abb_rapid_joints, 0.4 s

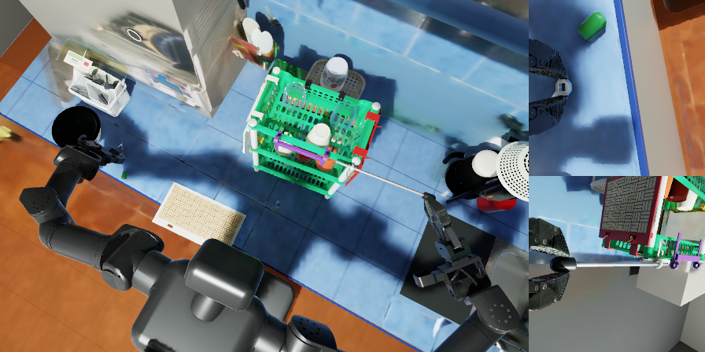R joints -29 -73 14 -62 41 -71 -31, 508 -394 490, 62 77 16, -23 -2 97, 20. L joints 30 71 10 -67 -137 -27 36, 273 688 14, 34 -4 -94, 17 98 2, 23. Camera 124 -81 1435, 24 12 -96, 46 -89 0
T_ROB_R: MoveAbsJ [-29.3,-72.7,13.7,-61.5,41.3,-71.3,-30.5], vmax, fine, tool0;
T_ROB_R: g_MoveTo 19.9;
T_ROB_L: MoveAbsJ [30.4,71.3,10.1,-67.3,-136.6,-27.1,36.1], vmax, fine, tool0;
T_ROB_L: g_MoveTo 23.1;

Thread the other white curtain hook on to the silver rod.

T_ROB_R: g_MoveTo 0.0;
T_ROB_L: MoveAbsJ [45.6,72.4,27.0,-74.4,-135.2,-31.6,36.5], vmax, fine, tool0;
T_ROB_L: g_MoveTo 0.0;
